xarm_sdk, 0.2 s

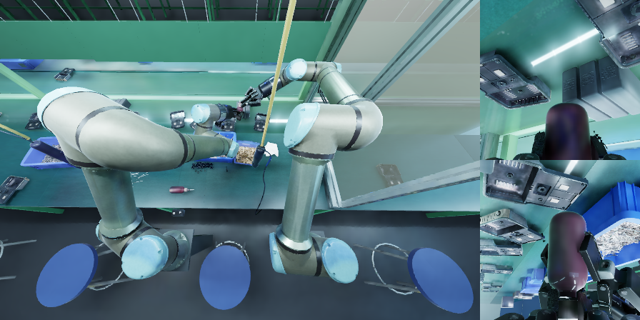R 702 -2 191, -31 85 -42, -94 -34 0, 18. L 694 15 141, 63 -52 -58, 64 77 0, 37. Camera 75 4 756, 45 1 -89, 1 -100 0
right.set_servo_cartesian([701.5, -1.9, 190.8, -179.4, 64.9, -69.5])
right.set_gripper_position(173)
left.set_servo_cartesian([694.0, 15.3, 140.9, -179.8, 54.9, 140.6])
left.set_gripper_position(361)

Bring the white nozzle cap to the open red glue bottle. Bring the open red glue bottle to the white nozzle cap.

right.set_servo_cartesian([701.6, -1.7, 190.4, -179.6, 64.9, -69.6])
right.set_gripper_position(32)
left.set_servo_cartesian([694.2, 15.4, 141.1, -179.9, 54.9, 140.6])
left.set_gripper_position(0)
